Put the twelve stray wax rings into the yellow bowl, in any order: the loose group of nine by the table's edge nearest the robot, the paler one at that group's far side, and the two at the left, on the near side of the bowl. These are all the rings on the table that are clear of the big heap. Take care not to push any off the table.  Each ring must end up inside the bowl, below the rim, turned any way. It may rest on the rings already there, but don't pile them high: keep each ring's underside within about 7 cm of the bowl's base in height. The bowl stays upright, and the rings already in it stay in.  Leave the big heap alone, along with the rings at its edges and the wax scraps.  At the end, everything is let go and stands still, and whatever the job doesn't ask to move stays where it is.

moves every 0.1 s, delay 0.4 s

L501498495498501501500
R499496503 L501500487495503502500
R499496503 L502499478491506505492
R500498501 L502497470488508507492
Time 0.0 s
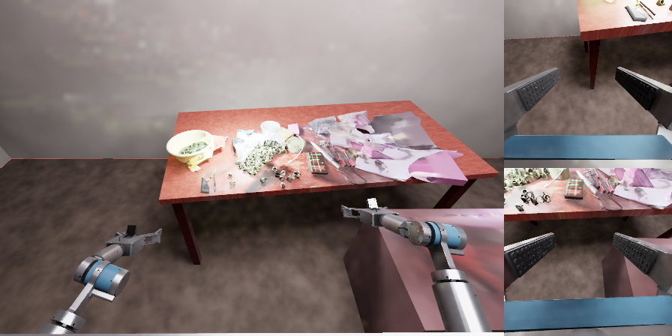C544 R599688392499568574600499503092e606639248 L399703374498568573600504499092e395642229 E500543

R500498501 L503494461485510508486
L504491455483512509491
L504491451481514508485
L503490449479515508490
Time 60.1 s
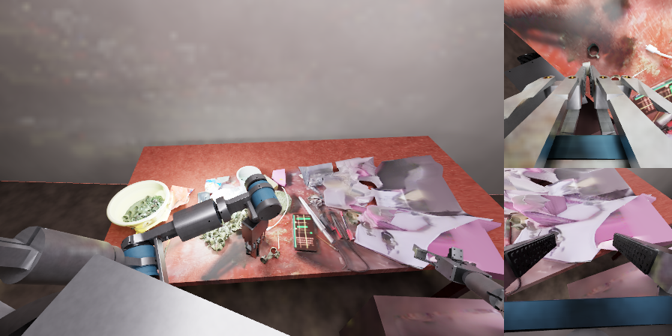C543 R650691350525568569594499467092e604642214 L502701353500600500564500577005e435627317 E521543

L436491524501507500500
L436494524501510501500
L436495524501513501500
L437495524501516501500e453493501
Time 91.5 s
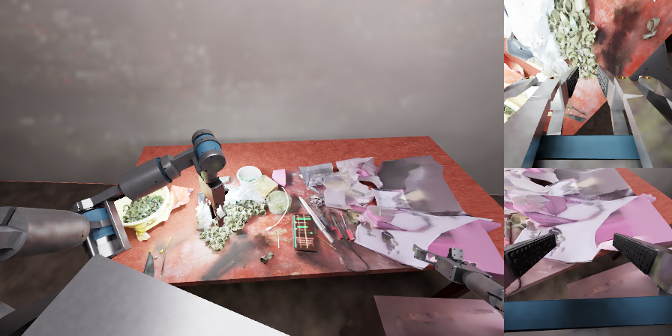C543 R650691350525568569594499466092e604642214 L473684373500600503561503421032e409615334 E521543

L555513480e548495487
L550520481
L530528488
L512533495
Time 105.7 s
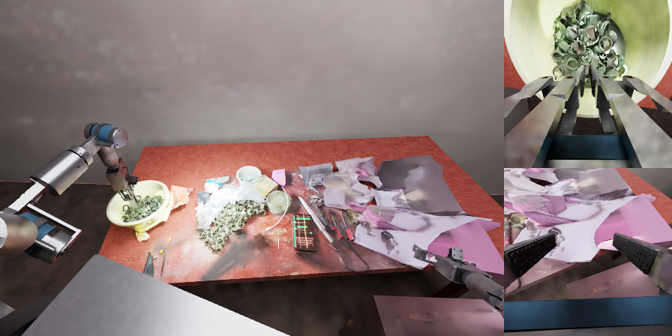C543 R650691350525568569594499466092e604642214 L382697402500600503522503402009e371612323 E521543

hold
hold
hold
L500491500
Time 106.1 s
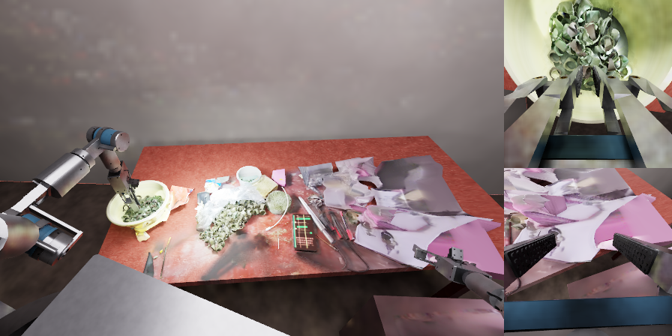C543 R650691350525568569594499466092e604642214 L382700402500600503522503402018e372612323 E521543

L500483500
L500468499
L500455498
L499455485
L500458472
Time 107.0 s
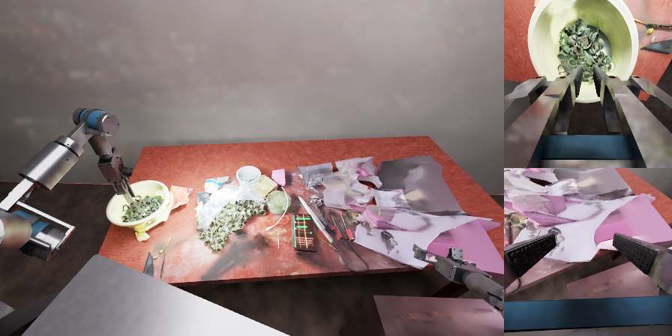C543 R650691350525568569594499466092e604642214 L383680397500600503522503402019e368610321 E521543

L499498452498500500500
L501498460
L499500472
L500500483
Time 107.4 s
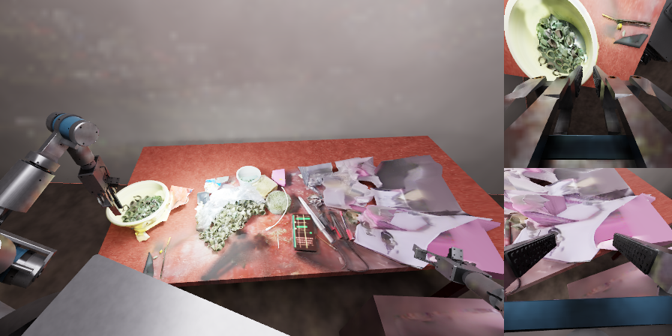C543 R650691350525568569594499467092e604642214 L383674376500600503522503402019e362616308 E521543

L500500492
hold
hold
hold
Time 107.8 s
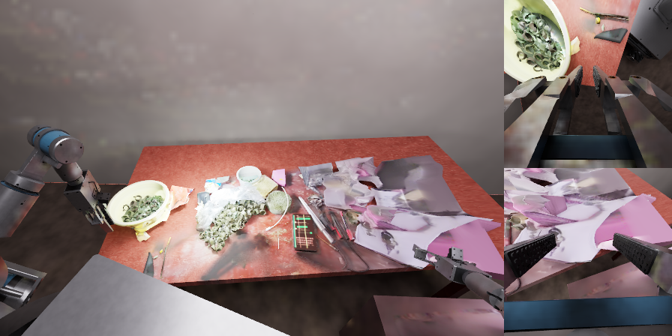C543 R650691350525568569594499467092e604642214 L383673361500600501522502402019e360620297 E521543

hold
hold
hold
hold
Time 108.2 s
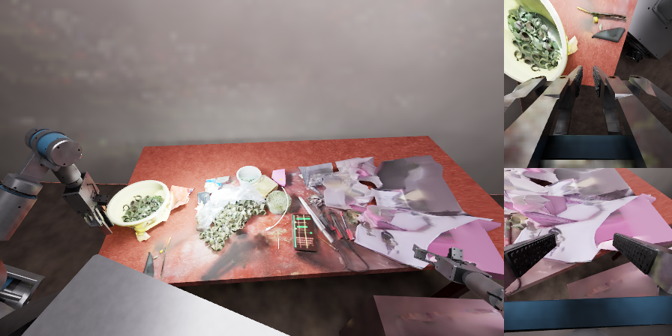C543 R650691350525568569594499467092e604642214 L383673360500600501522502402019e360621296 E521543

hold
hold
hold
hold
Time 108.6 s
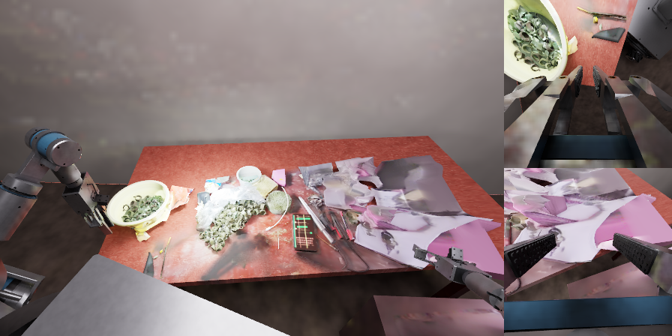C543 R650691350525568569594499467092e604642214 L383673360500600501522501402019e360621296 E521543

hold
hold
hold
hold
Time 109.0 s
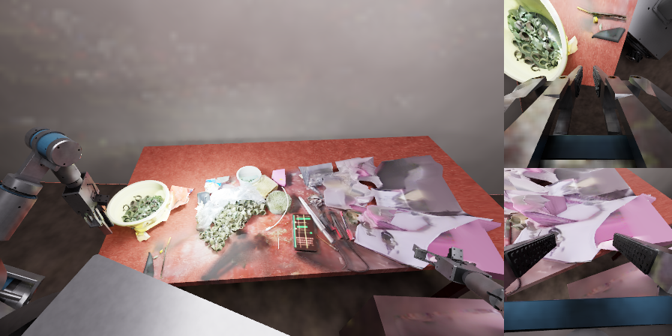C543 R650691350525568569594499467092e604642214 L383673360500600501522501402019e360621296 E521543

done
